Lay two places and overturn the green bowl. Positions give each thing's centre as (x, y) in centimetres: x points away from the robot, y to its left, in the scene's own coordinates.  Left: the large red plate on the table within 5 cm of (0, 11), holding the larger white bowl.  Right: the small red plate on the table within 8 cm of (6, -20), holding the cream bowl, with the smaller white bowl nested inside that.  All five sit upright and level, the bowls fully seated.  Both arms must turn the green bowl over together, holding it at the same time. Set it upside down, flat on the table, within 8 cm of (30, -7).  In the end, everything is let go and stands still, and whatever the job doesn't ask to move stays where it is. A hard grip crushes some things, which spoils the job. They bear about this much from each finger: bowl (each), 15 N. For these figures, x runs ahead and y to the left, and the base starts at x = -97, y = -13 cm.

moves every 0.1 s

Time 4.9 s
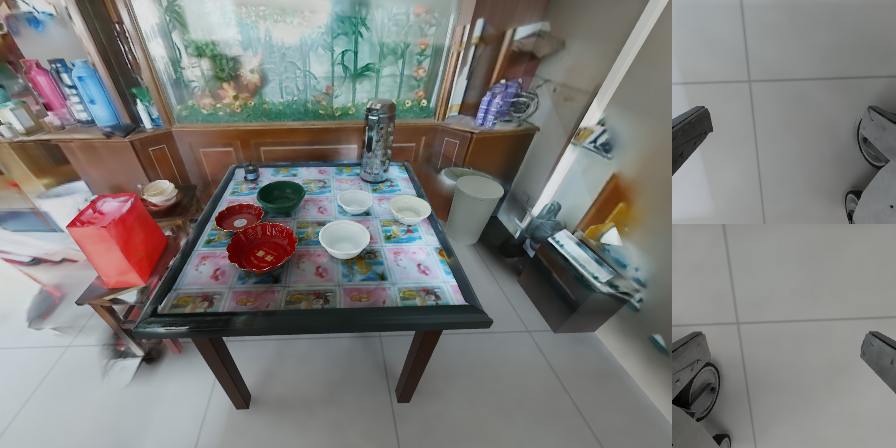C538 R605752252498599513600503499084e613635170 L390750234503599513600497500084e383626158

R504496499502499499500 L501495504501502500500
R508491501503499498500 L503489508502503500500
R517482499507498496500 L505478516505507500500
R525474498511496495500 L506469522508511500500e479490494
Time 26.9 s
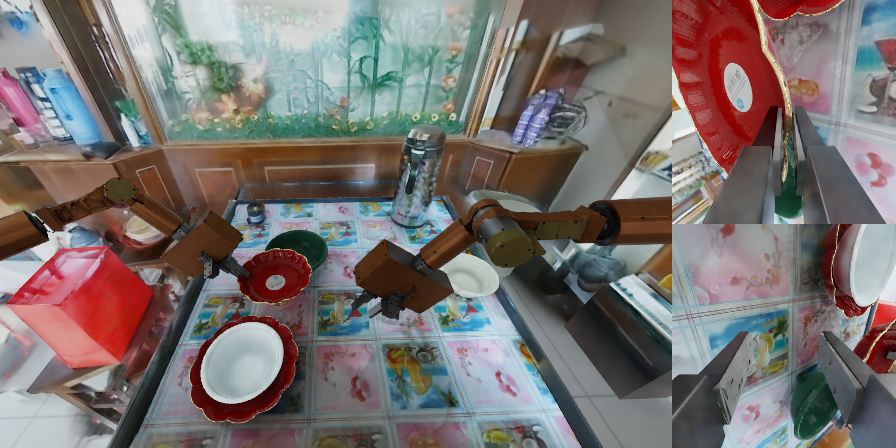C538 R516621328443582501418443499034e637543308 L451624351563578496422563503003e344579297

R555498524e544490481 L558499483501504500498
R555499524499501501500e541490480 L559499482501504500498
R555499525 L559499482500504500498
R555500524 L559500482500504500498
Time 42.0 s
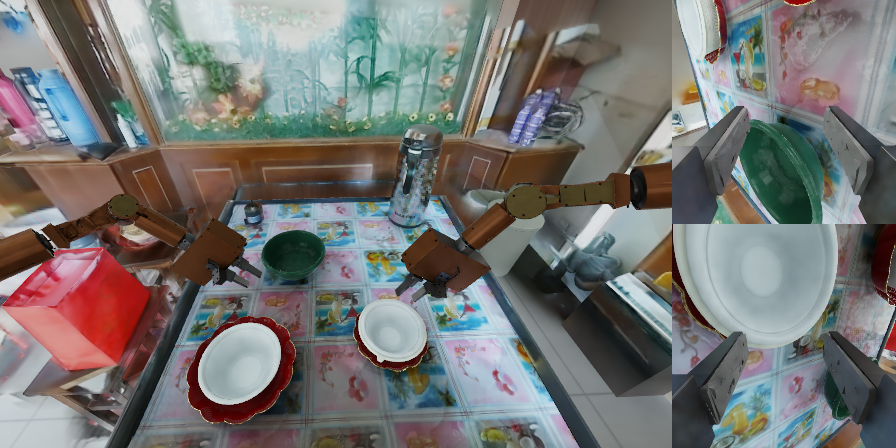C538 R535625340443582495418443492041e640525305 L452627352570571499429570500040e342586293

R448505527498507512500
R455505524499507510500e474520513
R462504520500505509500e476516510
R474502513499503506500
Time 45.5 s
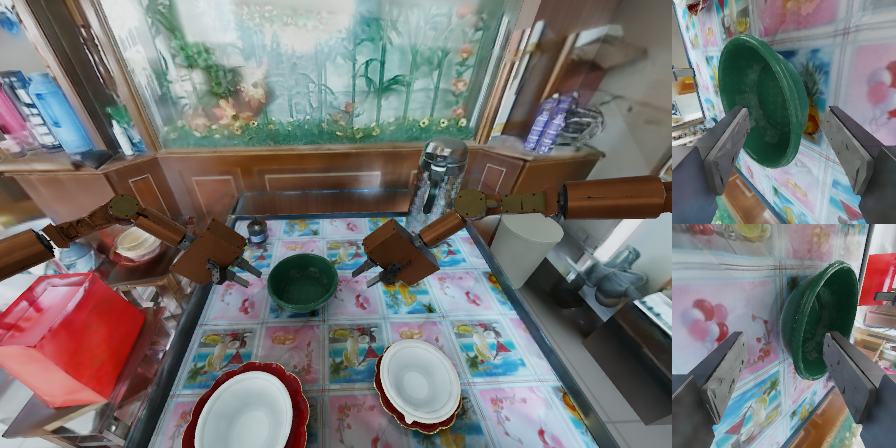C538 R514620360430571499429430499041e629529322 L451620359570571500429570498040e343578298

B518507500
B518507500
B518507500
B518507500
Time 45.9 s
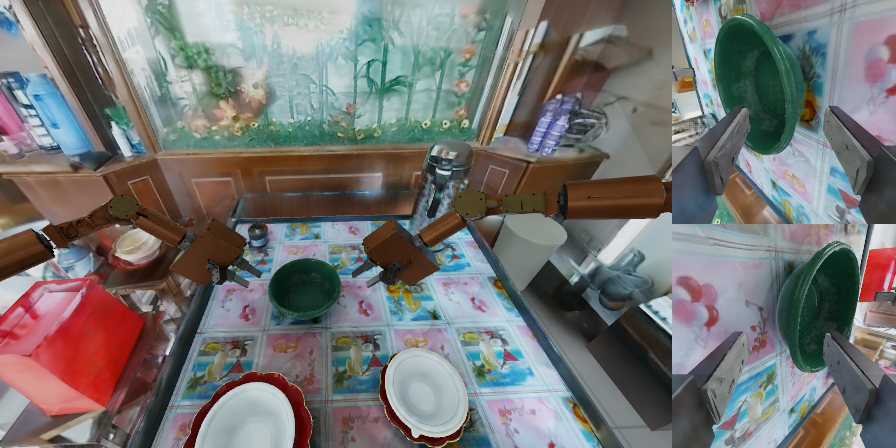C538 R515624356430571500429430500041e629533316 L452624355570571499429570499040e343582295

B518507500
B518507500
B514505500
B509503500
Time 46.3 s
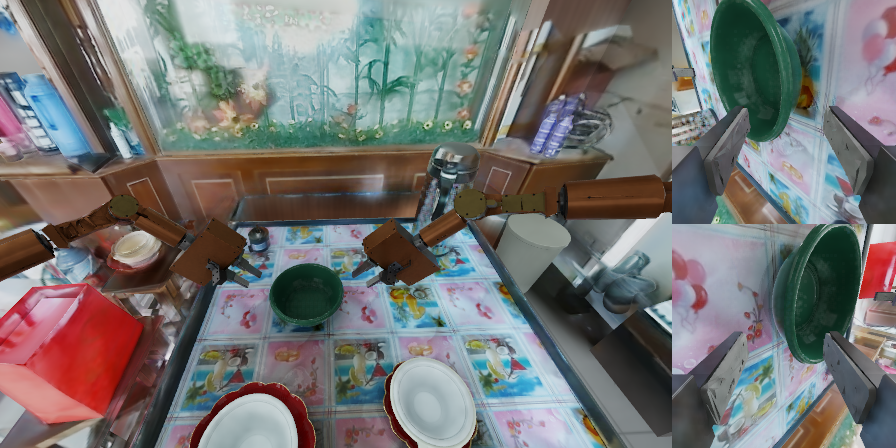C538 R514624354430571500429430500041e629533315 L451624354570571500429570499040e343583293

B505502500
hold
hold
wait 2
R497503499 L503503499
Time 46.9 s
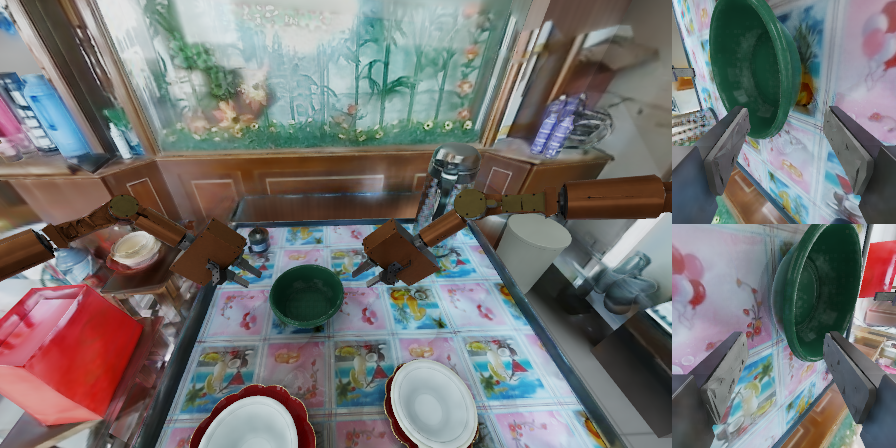C539 R511625355430571500429430500041e625533315 L448624355570571499429570500040e339583296

R493506499 L506506499
R485513497 L512514498501499500500
R479518496 L518520497
R479519497 L519520497
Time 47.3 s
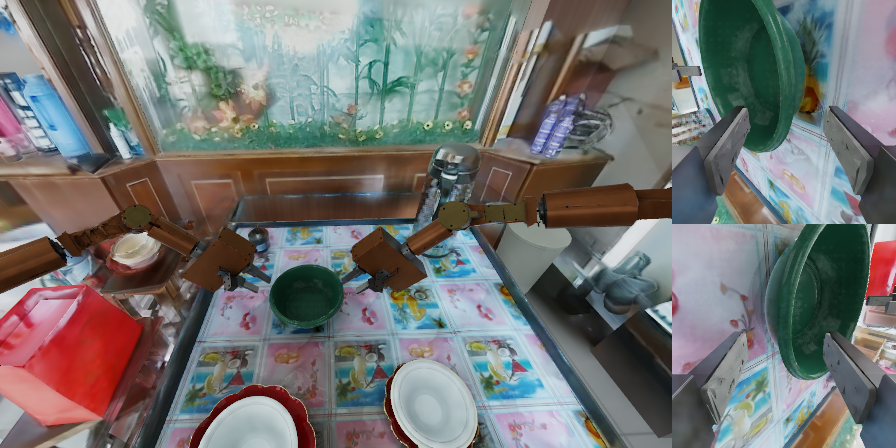C539 R504630354430571500429430500041e619536317 L454630355570571500429570500040e342585296

R481518498 L518518497
R487513498 L513513498
R491509499 L508509499
R495505500500499500469 L504504500500500500470
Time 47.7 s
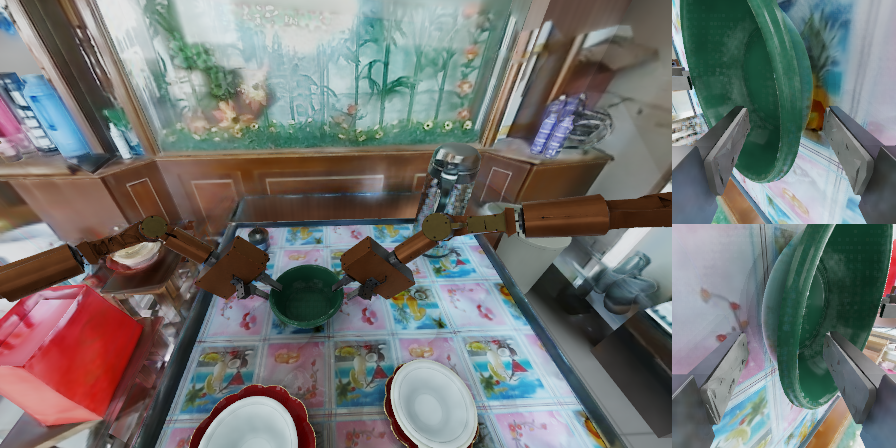C539 R499635354430571500429430500031e614540318 L459635354570571500429570500031e345588297

R499501500500499500469 L501501500500500500470
R500500500500500500489 L500500500500500500489
hold
hold
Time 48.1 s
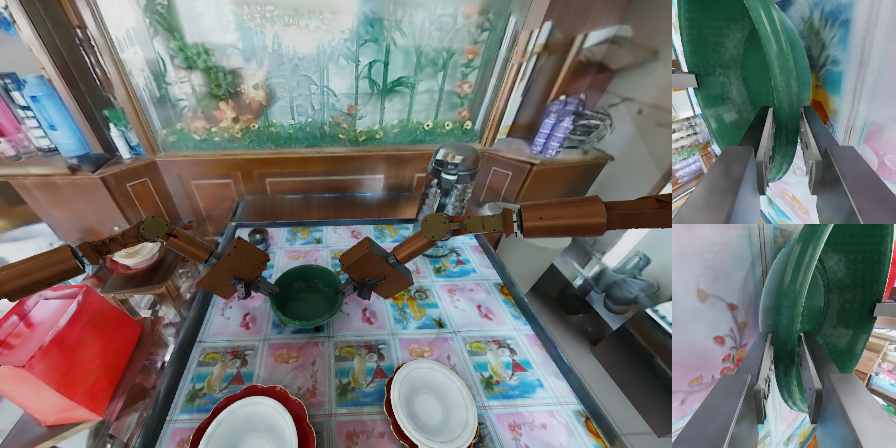C539 R499635354430571500429430500012e613540318 L459635354570571500429570500012e346588298

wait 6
R500495500 L500496500
R500491500499501501500 L501492500
R501487499 L501488499499500499500
R503484498499500500500 L502483498
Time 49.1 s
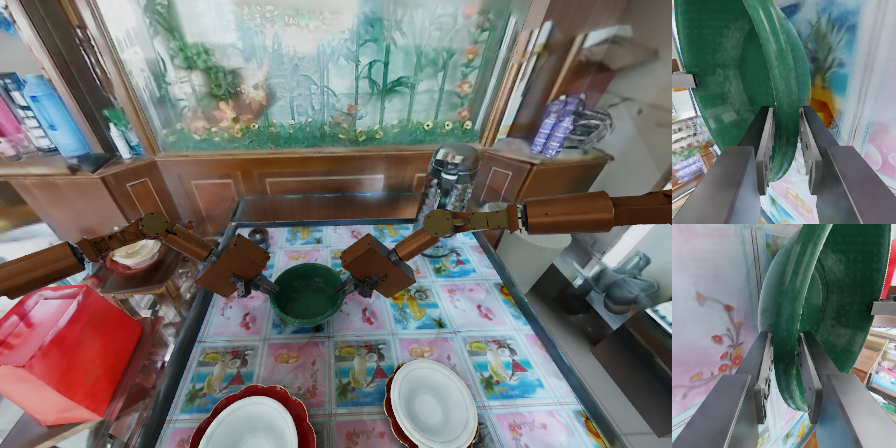C539 R499632353430571499429430501012e615538318 L460632354570571499429570499012e346587298

R504479483489500500500 L503480483489500500500
R504477468480500500500 L504477468480500500500
R505476462476500500500 L505475461476500500500
R506475458473500500500 L506475458473500500500
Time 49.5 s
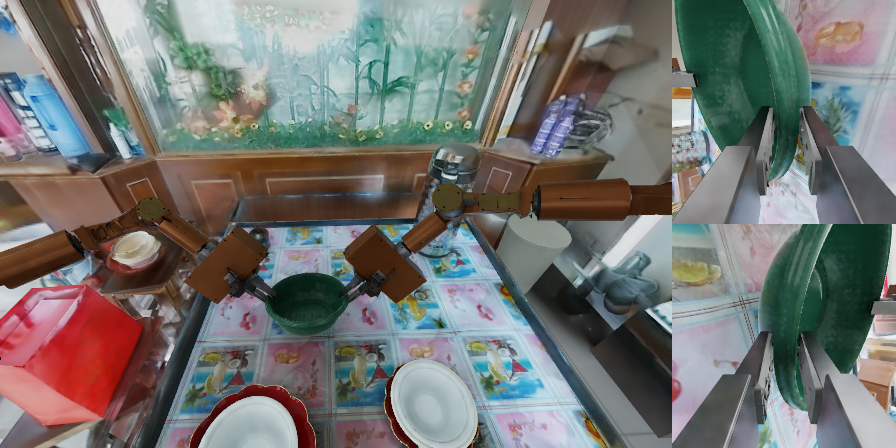C539 R501622339430568478429433523012e618537317 L461622339570567478429567477012e347584300

R505475459472500500500 L506476459472500500500
R505476460471500500500 L506476459472500500500
R505477463471500501500 L506477462471500500500
R505478465472500501500 L505478465471500500500
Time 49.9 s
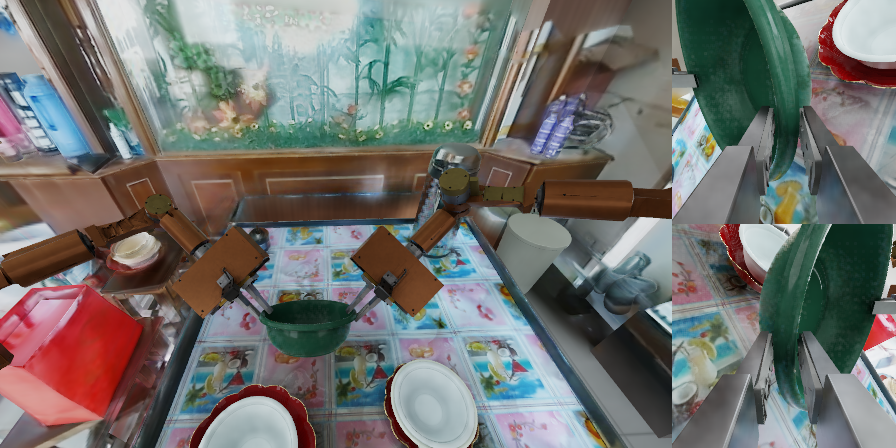C539 R504611322430551451429450549012e621540317 L464611322570552451429550451012e351585301

R506479469472500500500e500508501 L506479469472500500500
R506479472471500500500e499509501 L506479472472500500500
R505479476471500500500 L506480477472500500500
R505480480472500500500 L506480480471500499500
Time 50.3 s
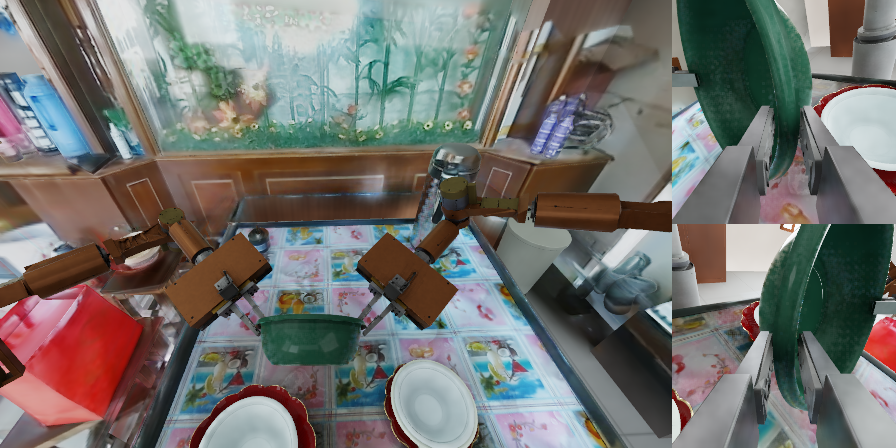C539 R506602310430526434429476566012e621546317 L466602311571526434429525434012e354591300

R506480486472500501500 L506480485471500500500
R505480490471500501500 L506481489471500500500
R505482495471500500500 L506481494472500500500
R505481499472500500500 L505482498472500500500
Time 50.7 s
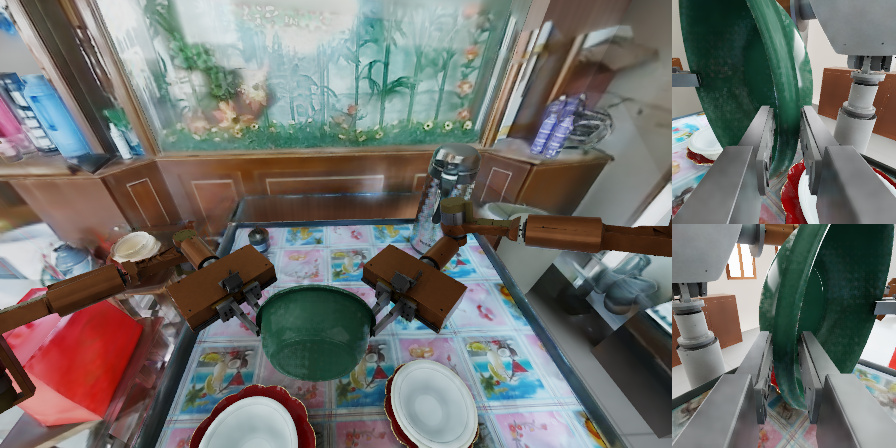C539 R509592306430495429429506570012e621556316 L469593307571496429429494429012e358598298

R505482504472500500500 L506482504471500499500
R505483509471500500500 L506483508471500499500
R505483514471501500500 L506483513472500500500
R505484517472501500500 L506484517472500500500
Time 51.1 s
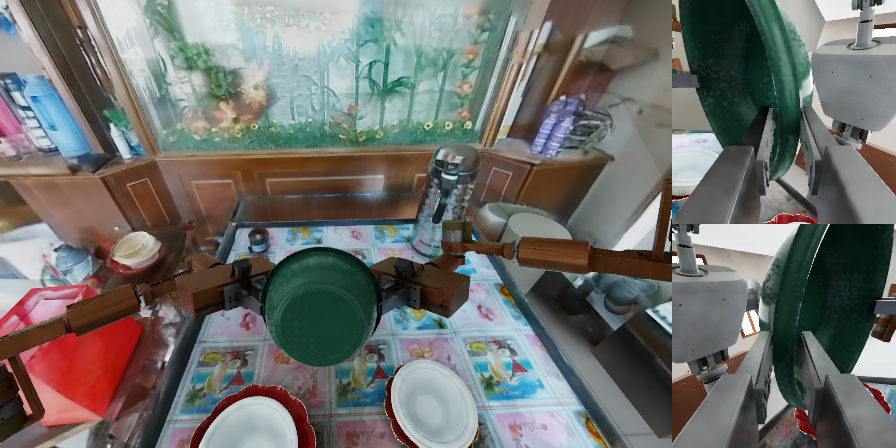C539 R511584311429465438429536561012e621565315 L471584311571465438429465439012e362605294

R506485522472500501500 L506485522471500500500
R506486526471500500500 L506486525471500500500
R505488530472501500500e501513497 L506487529472500500500
R505489533472501500500e501511497 L506490532472500500500
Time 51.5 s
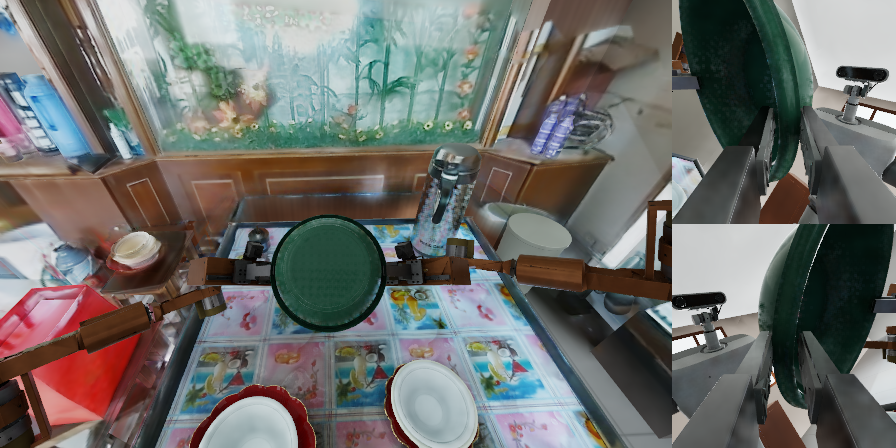C539 R513578323429442460429558540012e622572313 L474578324571442459429442460012e366611291

R505490535472500500500 L506491535472499500500e508516488
R506492537472500500500 L506492536472499500500e506515488
R505495534475500500500 L505494534475500500500
R504496531478501500500 L505496531478500500500
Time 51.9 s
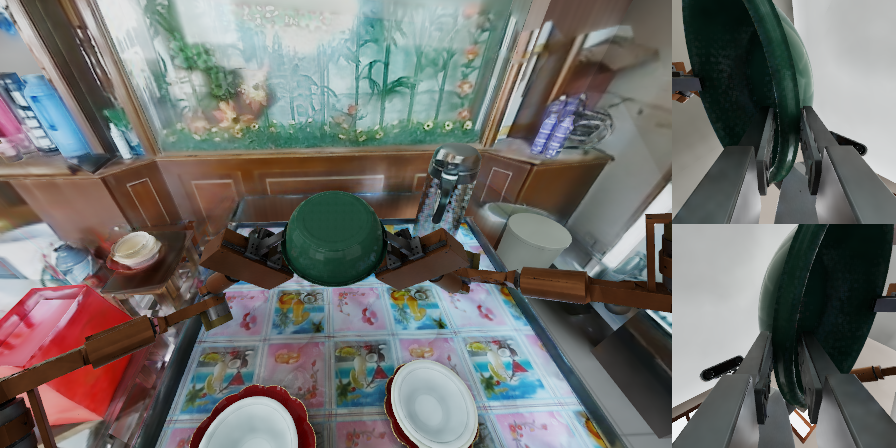C539 R515574339429431486430570514012e624576311 L476575340571431486430430486012e368616287

R503497526482501500500 L504497525482500500500
R503498520486500500500 L503498519486500500500
R502499513491500500500 L502499513491500500500
R501500508495500500500 L501500507495500500500
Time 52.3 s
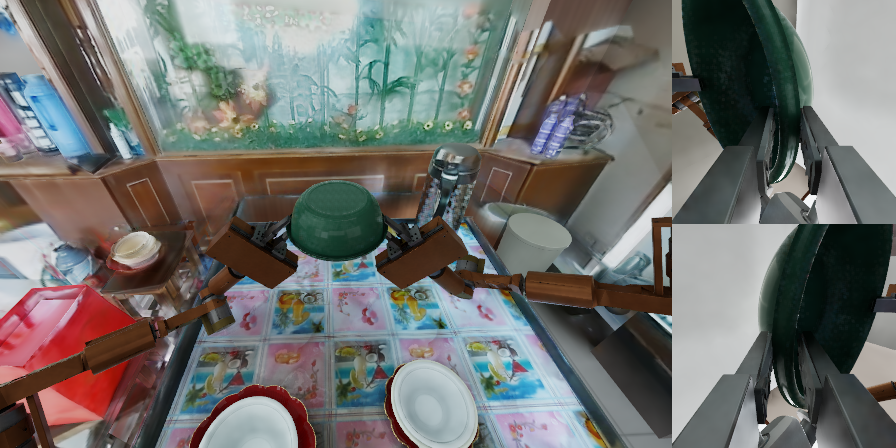C539 R516574346429430499430571501012e627577310 L477574347571430499430429499012e368617286

R500500503 L500500503
hold
hold
hold
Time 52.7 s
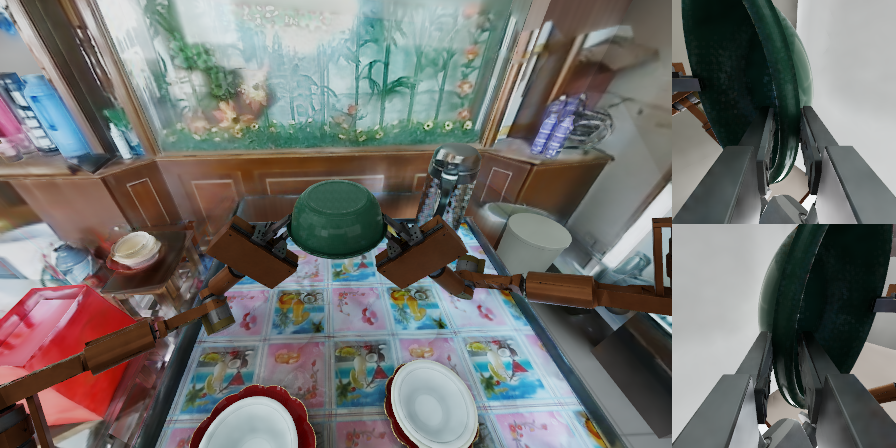C539 R516574347429430500430571500012e627577310 L477574348571430500430429500012e368617286

R501500501 L501500500500500500540
L502499500500500499540
L497499500500500499528
L492500500499499500508
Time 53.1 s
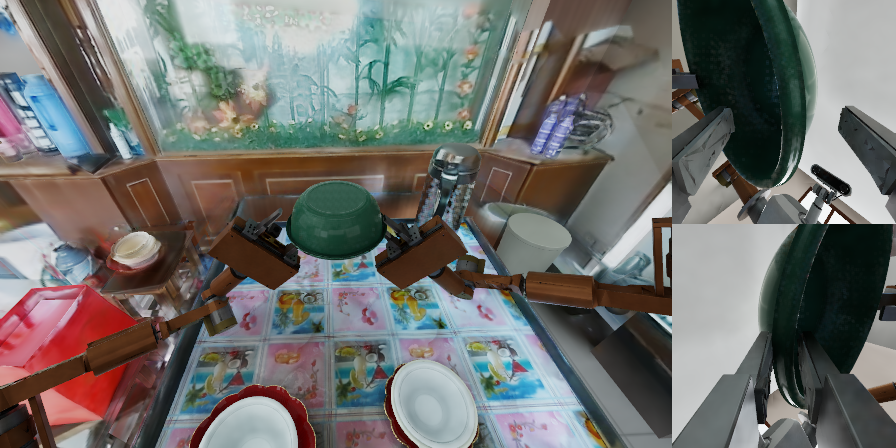C539 R516574347429430500430571500012e627577310 L478574347571429499429429500058e369617286

R499506500500501498500 L480500500500499501500
R498511500500501496500 L469501500500500502500
R495522500500500490500 L468506501500500511500
R492532501500500484500 L471511501500500519500
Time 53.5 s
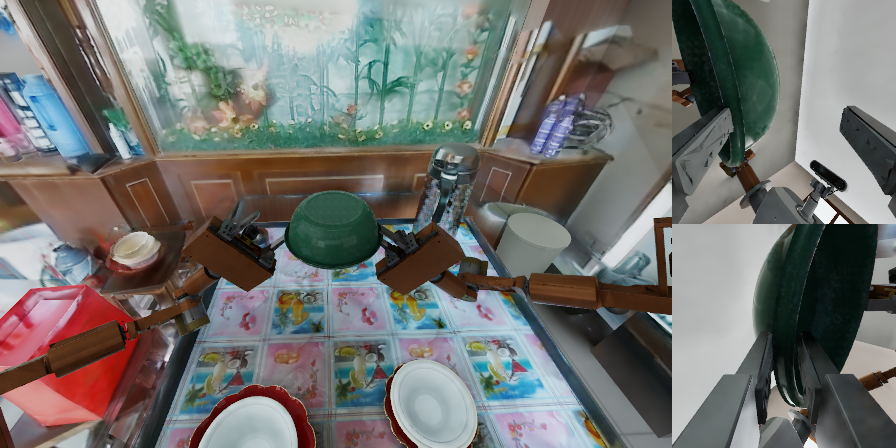C539 R514582347421438500438579500012e628576310 L466576347578438500438422501060e354613283

R491539501500500481500 L476513502500499521500
R490543500500500480500 L481512501501499521500
R490544500500500479500 L485511501501500520500
R490543500500500479500 L487509501500500518500
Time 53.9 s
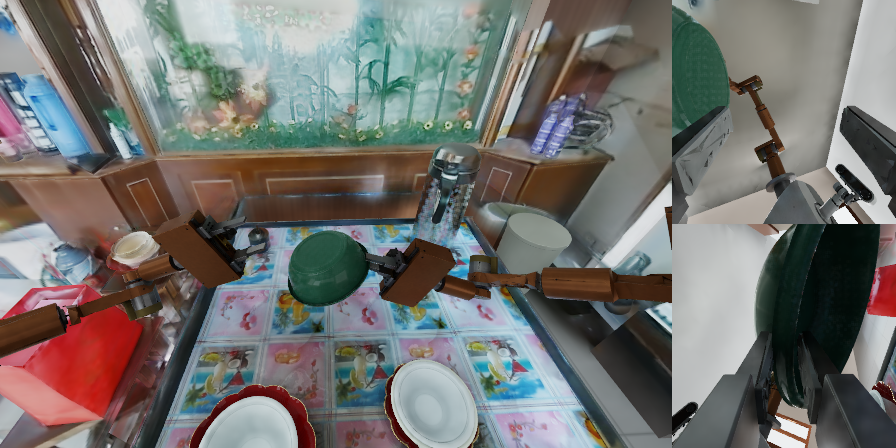C539 R510601347406466501466594500012e630570311 L458581347594465500465406501060e336600282

R491542501500500480500 L490505501500499512500
R491540500500500482500 L493503501501499507500
R493532500501500488500 L497502500501500504500
R496523500500499493500 Le497490504
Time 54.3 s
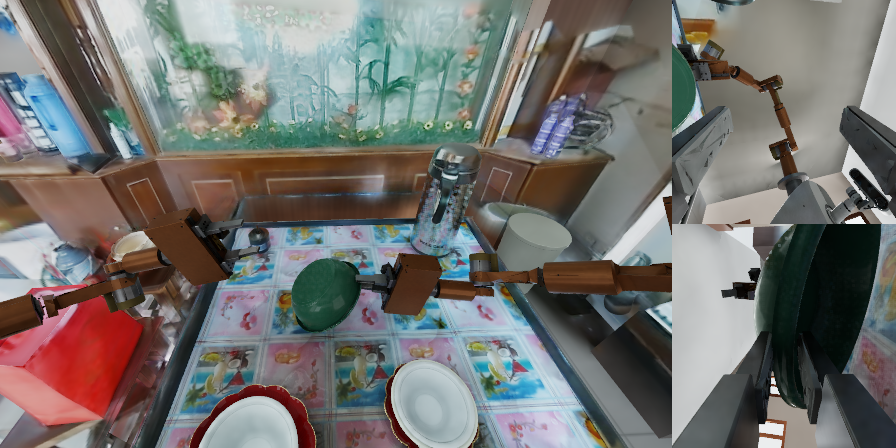C539 R507616347401488500488599500012e629566313 L456583347597474501474403500060e331594283

R499517500500500497500 Le498491504
R500512500
R501506500500500499540
R501500500500500498540
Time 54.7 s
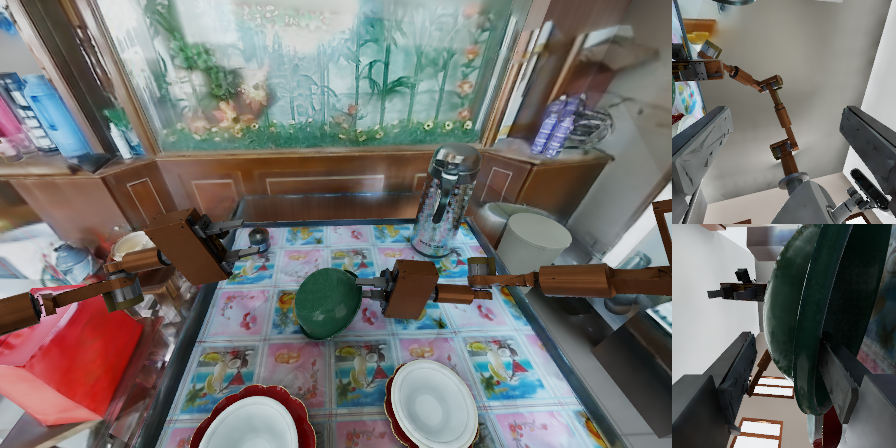C539 R507620347400490500490600500042e628566313 L456583347597475501475403500060e330592283

R503498500500500496540
R505498500500500494532
R506500501500500492516 Le499493504
R506502501500500491500 Le499492504
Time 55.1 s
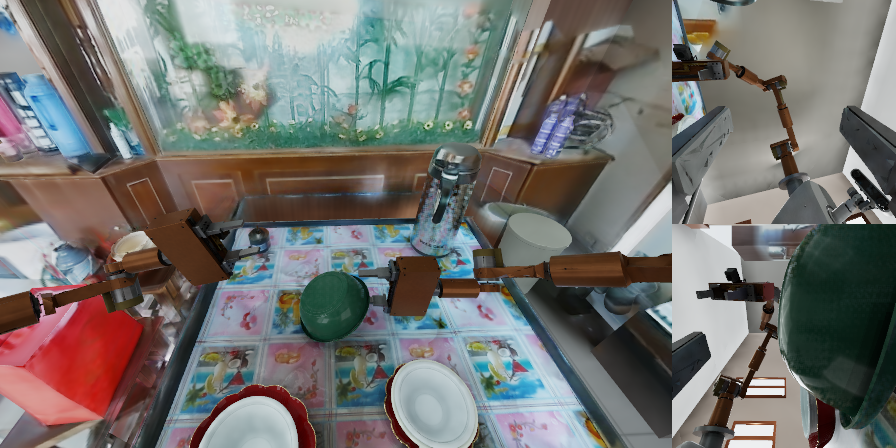C539 R508620347400499500499600500084e630561313 L456583347597475501475403500060e330591284

R506505501500500489500
R506508501500500487500
R503511501501500485500
R502513500501500484500
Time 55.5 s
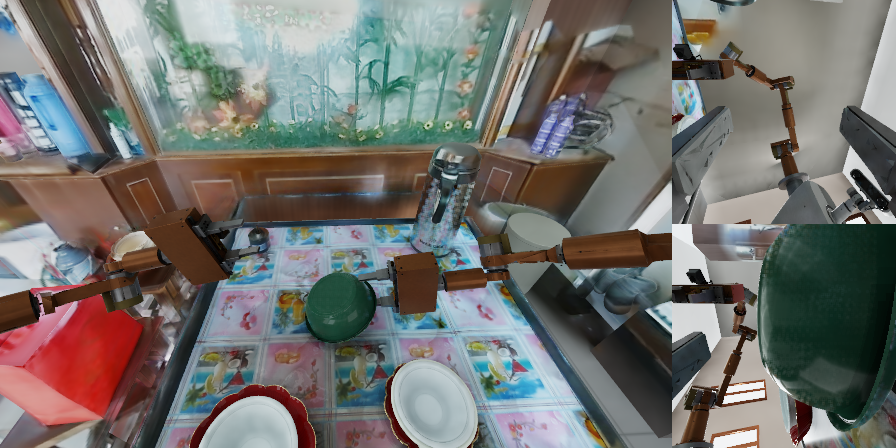C539 R511625347402522501522598500084e630548315 L456583347597475501475403500060e330590284

R500516500500500484500
R500521501500500485500
R499519500501499487500
R498516500500499489500 Le499494503
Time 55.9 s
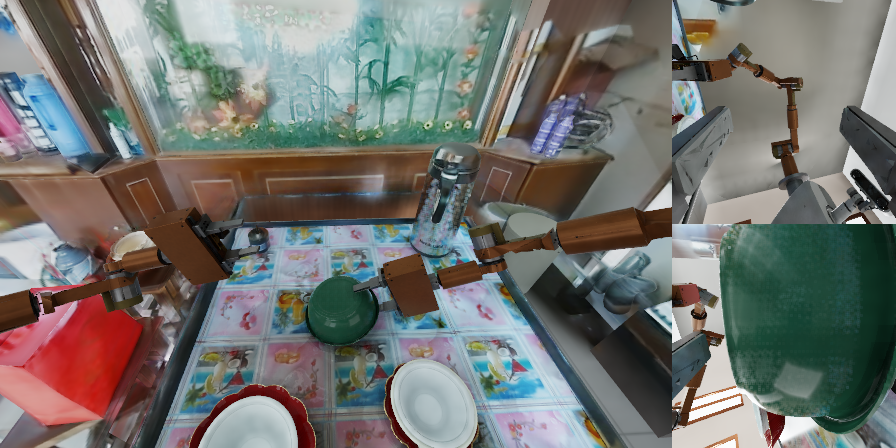C539 R511634347409542500542591500084e623538316 L456583347597475501475403500060e329590284

R498510500500500493500 Le499494503
R499506499501500496500
R500503500
hold
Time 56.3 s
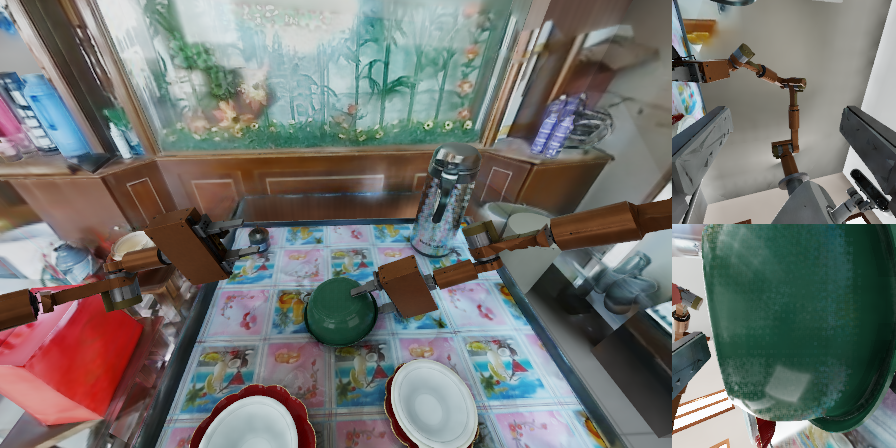C539 R511636347412547500547588501084e620536317 L456583347597475501475403500060e329589285

hold
hold
hold
hold
R504500501499500501500
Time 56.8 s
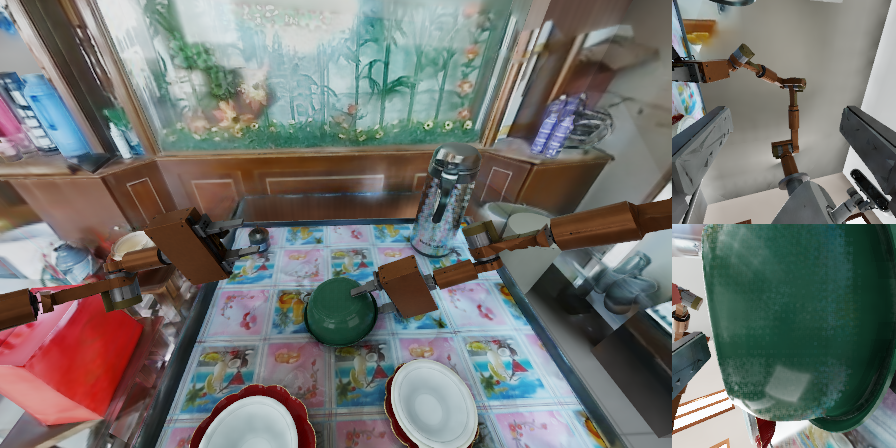C539 R511636347412547500547588500084e620536317 L456583347597475501475403500060e329589285

R508500500
R513500500
R517500500
R520492501
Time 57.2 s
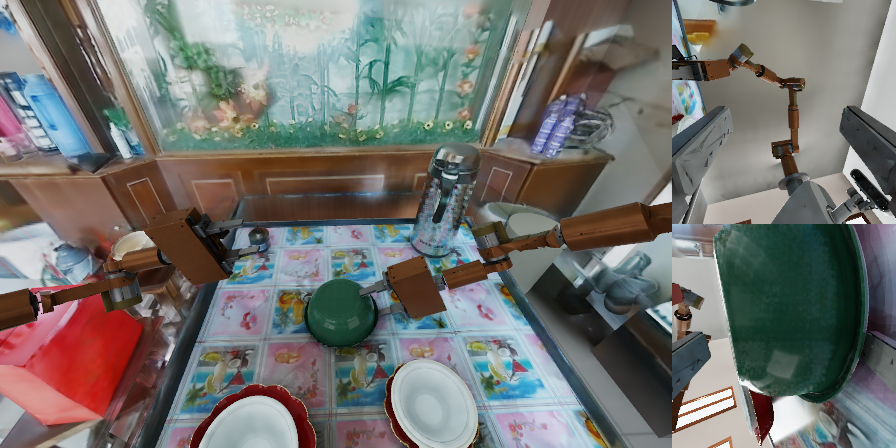C539 R517636347412547500547588499084e624535316 L456583347597475501475403500060e329588285

R523485501
R521477501
R519471501
R513478501
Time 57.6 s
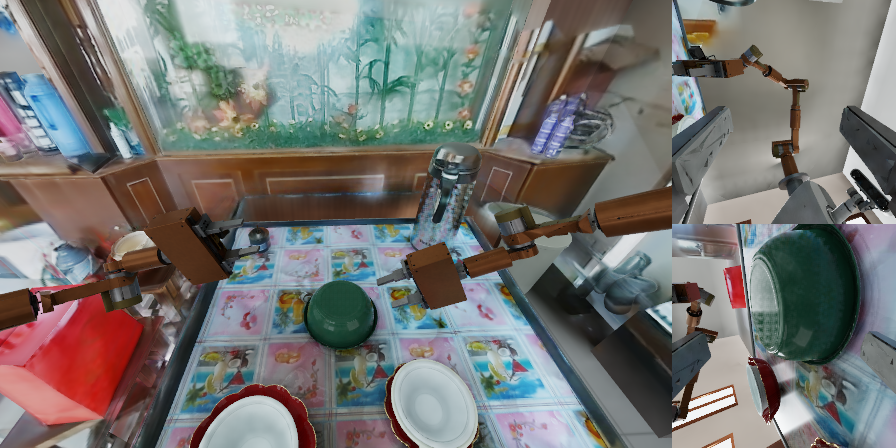C539 R525626347412547500547588500084e630527313 L456583347597475501475403500060e329588285

R508487501
R504494501e498492499
Re496496501
hold
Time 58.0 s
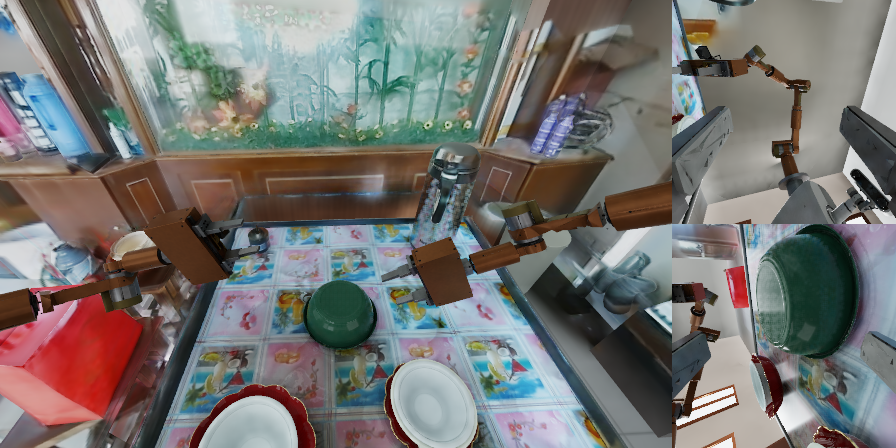C539 R527624347412547500547588499084e631523312 L456583347597475501475403500060e329588285

hold
hold
hold
hold
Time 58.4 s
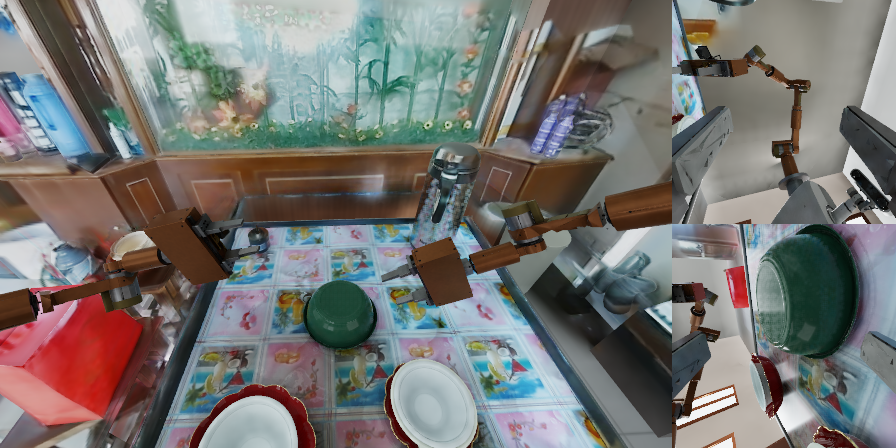C539 R527624347412547500547588499084e631523312 L456583347597475501475403500060e329588285

hold
hold
hold
hold
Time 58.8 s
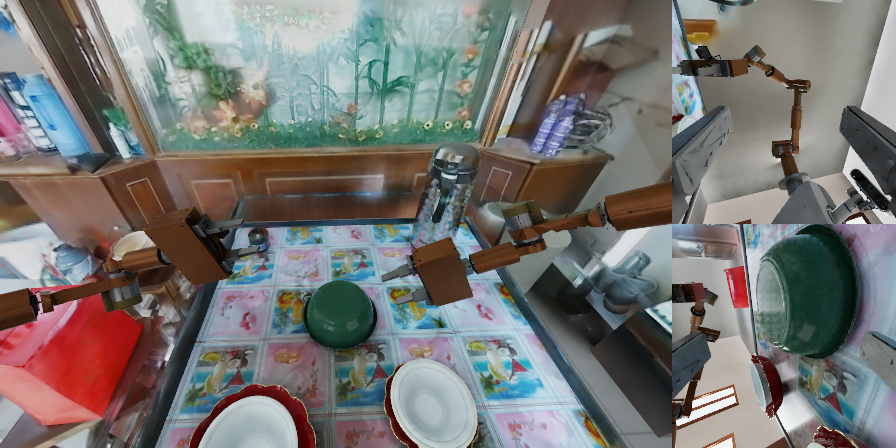C539 R527624347412547500547588499084e631523312 L456583347597475501475403500060e329588285

hold
hold
hold
hold
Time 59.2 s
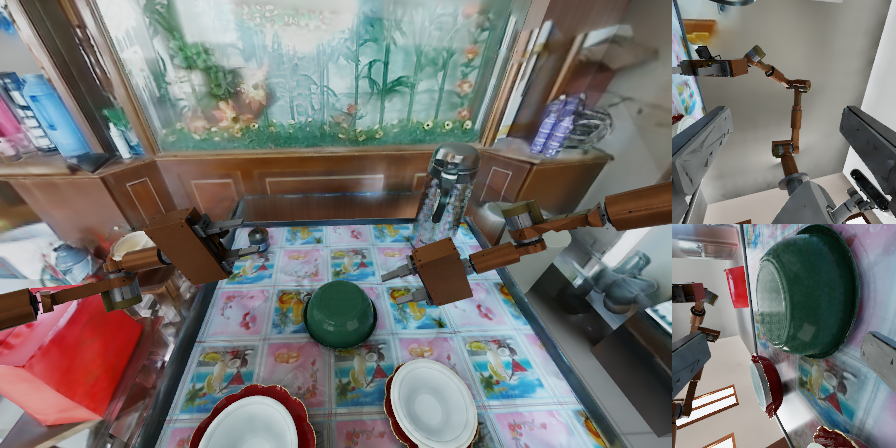C539 R527624347412547500547588499084e631523312 L456583347597475501475403500060e329588285

done
